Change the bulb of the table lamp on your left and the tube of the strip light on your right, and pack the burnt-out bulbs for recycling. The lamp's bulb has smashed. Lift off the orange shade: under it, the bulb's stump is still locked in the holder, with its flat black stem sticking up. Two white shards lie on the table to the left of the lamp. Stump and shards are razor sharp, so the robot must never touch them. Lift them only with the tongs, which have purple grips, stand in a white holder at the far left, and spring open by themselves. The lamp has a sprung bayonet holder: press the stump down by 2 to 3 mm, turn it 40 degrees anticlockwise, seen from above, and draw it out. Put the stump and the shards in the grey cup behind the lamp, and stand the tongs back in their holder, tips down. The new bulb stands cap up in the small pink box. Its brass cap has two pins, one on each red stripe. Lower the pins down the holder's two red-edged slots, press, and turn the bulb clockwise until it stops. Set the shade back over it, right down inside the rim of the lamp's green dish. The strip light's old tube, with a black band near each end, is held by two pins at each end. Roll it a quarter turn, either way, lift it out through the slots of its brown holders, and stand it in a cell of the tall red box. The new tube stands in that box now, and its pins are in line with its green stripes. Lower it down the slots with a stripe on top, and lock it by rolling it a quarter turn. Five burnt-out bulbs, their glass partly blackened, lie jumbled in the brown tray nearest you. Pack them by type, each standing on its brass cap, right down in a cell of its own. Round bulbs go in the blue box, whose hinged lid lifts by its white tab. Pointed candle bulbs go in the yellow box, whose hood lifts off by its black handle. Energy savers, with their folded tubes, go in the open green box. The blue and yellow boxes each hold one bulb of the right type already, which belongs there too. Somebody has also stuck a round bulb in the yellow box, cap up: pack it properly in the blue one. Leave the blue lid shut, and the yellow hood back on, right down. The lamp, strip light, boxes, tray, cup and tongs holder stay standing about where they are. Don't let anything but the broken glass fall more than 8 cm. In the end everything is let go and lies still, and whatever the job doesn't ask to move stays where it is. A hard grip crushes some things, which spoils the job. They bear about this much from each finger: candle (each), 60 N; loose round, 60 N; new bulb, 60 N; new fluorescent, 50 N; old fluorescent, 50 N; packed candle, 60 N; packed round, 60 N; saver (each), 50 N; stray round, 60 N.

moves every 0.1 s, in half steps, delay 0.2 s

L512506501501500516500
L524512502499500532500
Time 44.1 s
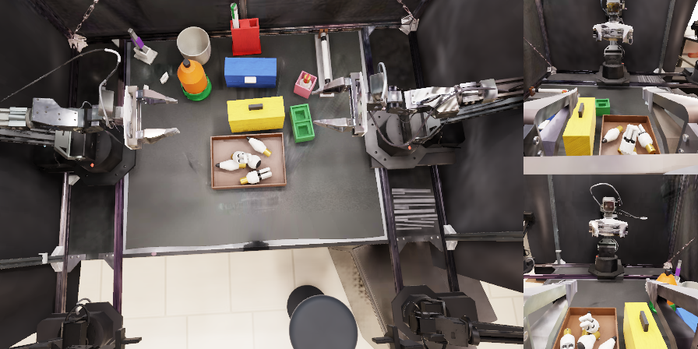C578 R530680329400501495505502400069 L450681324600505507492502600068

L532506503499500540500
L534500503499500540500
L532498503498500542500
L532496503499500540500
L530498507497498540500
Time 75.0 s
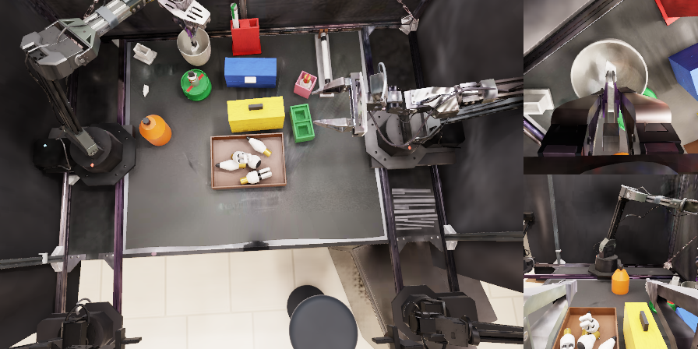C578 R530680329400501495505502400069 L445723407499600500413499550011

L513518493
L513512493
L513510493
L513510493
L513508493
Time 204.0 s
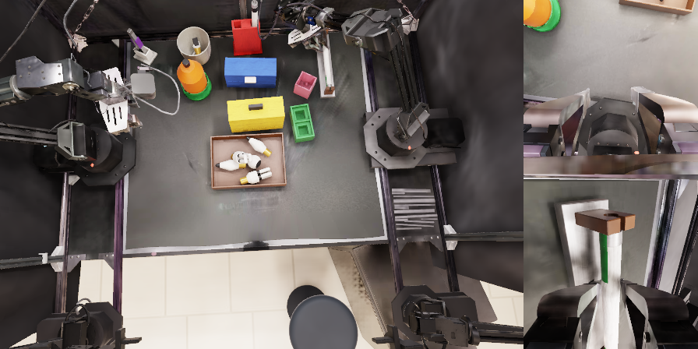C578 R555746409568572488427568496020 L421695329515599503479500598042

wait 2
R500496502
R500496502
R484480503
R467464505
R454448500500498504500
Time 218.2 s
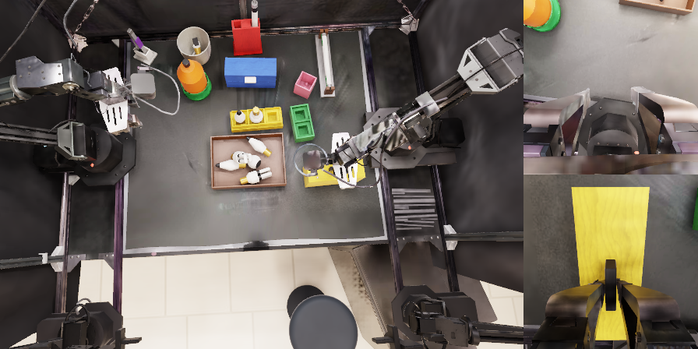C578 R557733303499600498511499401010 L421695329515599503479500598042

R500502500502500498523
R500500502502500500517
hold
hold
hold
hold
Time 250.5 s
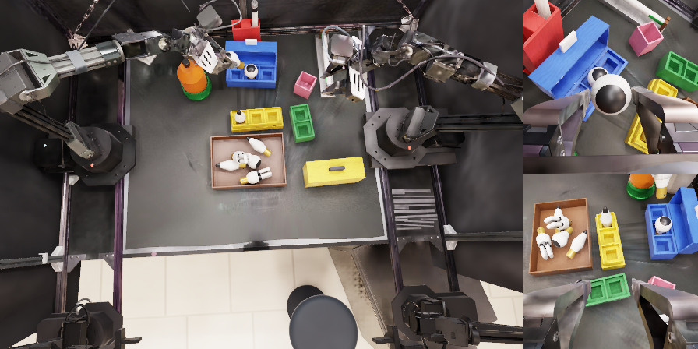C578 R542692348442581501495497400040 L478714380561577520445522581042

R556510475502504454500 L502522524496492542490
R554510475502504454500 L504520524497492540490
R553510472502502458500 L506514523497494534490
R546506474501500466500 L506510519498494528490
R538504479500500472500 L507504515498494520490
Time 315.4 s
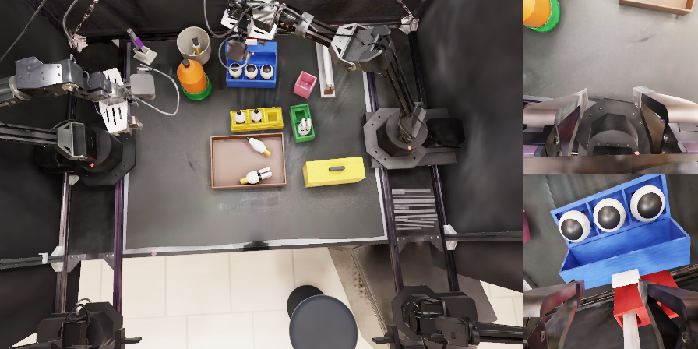C578 R493719400507599510596496472053 L421695328516599503479500598046

R486490517485468509500
R489492513487474509500
R490500505492484505500
R492506501496492504500
R494512497
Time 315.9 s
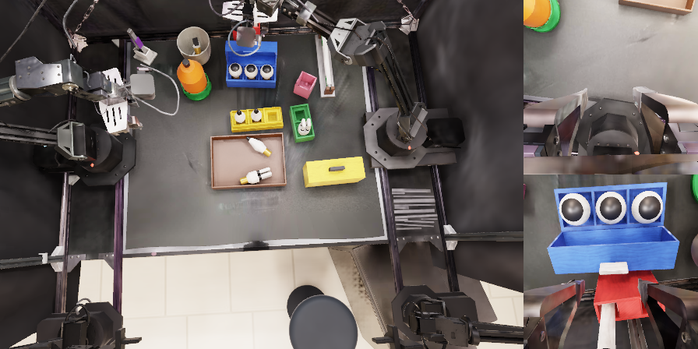C578 R492718404501600501600499495053 L421695328516599503479500598046

R496514498498496502500
R500516496
R500510496
R498504498
R498496496
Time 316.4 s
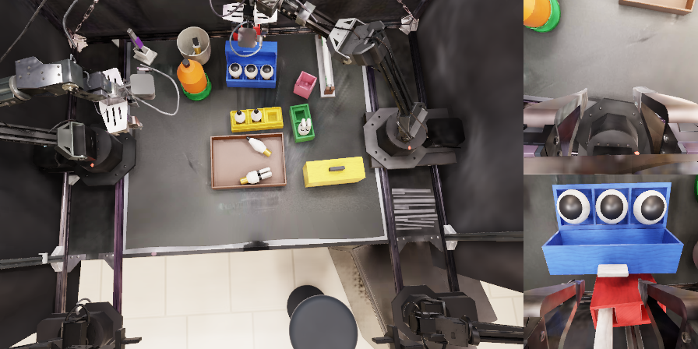C578 R492722405501600501600499496053 L421695328516599503479500598046

R498496496
R498496496
R498496496
R498494498
R498492500
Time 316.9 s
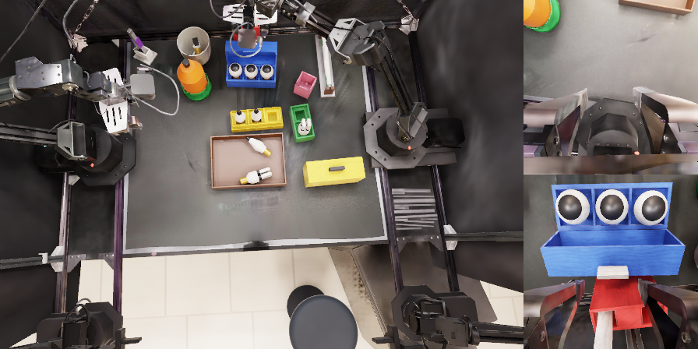C578 R492722404501600500600499497053 L421695328516599503479500598046

R500494500
R500494500
R498494500
R498492500
R498494500
R498494500
R498494500
R498496500
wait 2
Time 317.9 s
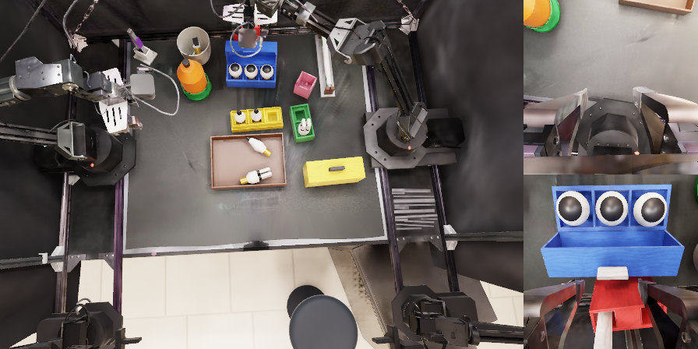C578 R492722404501600500600499497053 L421695328516599503479500598046

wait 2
R498510500
R498520502500498498500
R500522500
R502528498
R504534498
R506540497
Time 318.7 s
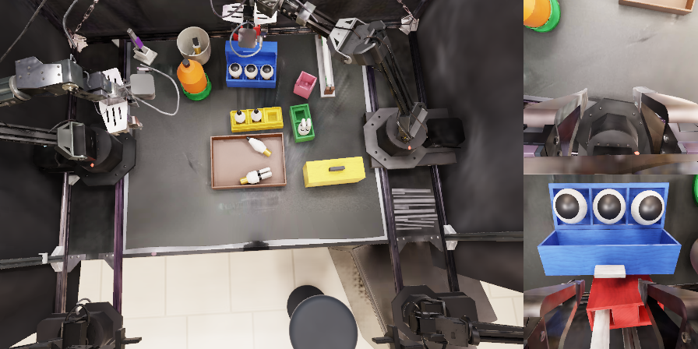C578 R491722405499600501600501497053 L421695328516599503479500598046

R506536497
R506534497
R508534497
R506530497
R506524497
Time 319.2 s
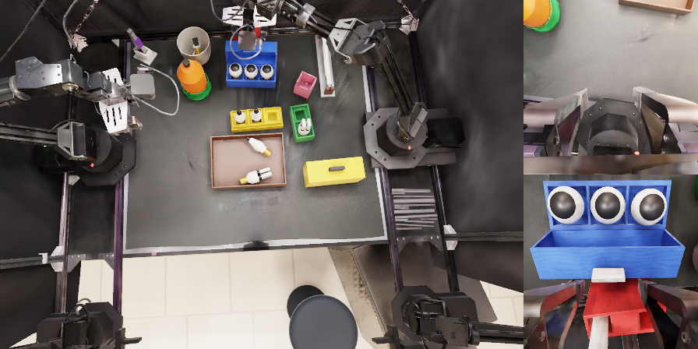C578 R491726405499600501600501498053 L421695328516599503479500598046

R506522495
R506522495498500496495
R506520495498500496495
R506516495498500496495
R506512495498500496495
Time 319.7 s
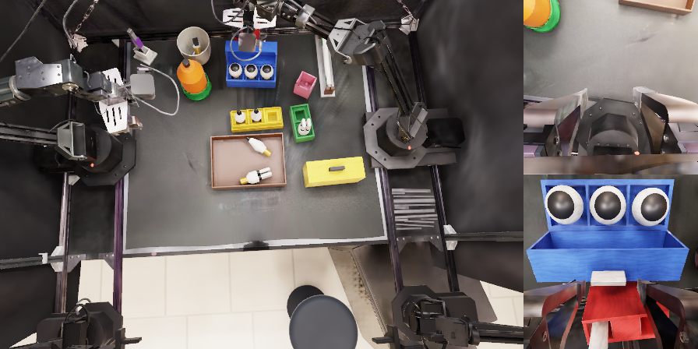C578 R491727405499600501600501498048 L421695328516599503479500598046

R502510496498500498495
R502508498
R502506498
R502506498
hold
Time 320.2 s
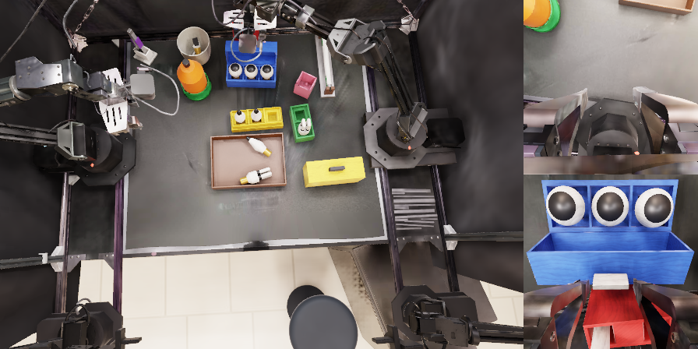C578 R491728405500600500600500498043 L421695328516599503479500598046

R500502500500500500495
R500500500500500500495
R500500500500500500495
R500500500500500500495
R500500500500500500495
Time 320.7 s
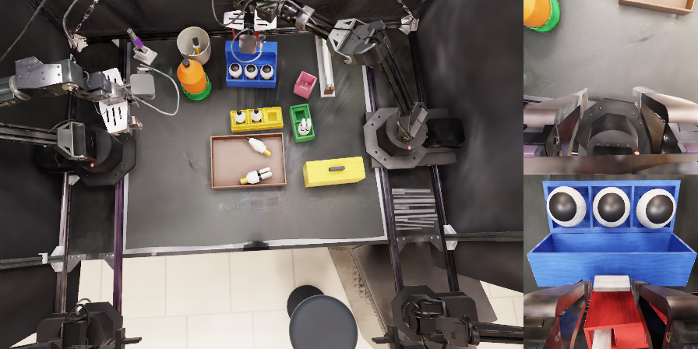C578 R491729405501600500600499498037 L421695328516599503479500598046

R500500500500500500495
R500500500500500500495
R500500500500500500495
R500500500500500500508
hold
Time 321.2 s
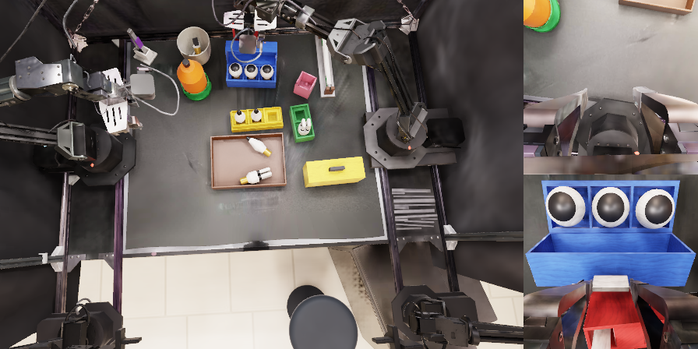C578 R491729405500600500600500498036 L421695328516599503479500598046

hold
hold
R501496494504500500500
R501492486508500501500
R500490478510500499500
R497488470510498499500
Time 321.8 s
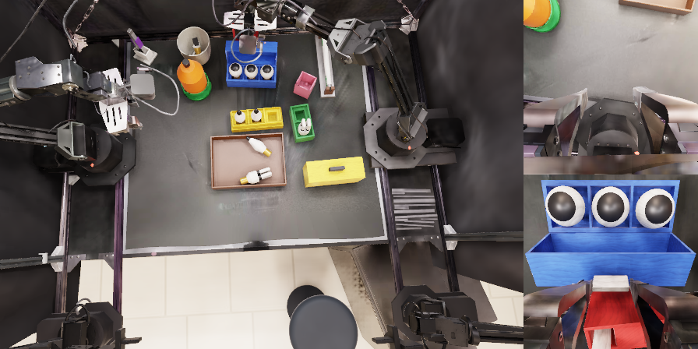C578 R492728404500600502600500497036 L421695328516599503479500598046

R495488463512498499500
R495488459514496499500
R494490455514496499500
R494494455514496499500
R494498455514498501500
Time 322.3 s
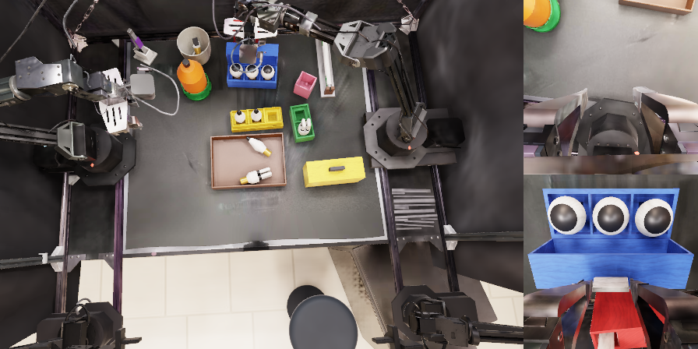C578 R492727399501599511600499497036 L421695328516599503479500598046

R494500455514496501500
R494504453514496501500
R494508455514496499500
R493510459514498499500
R495512461514498499500
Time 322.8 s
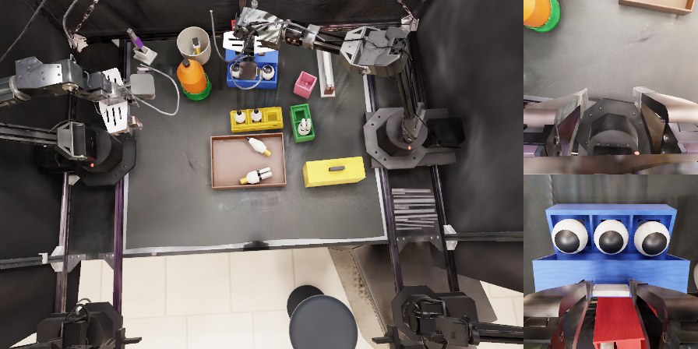C578 R492727391501598522600499497035 L421695328516599503479500598046

R495516459514496499500
R495518461516496499500
R495522465516496499500
R495524467514496501500
R496530474514498499500
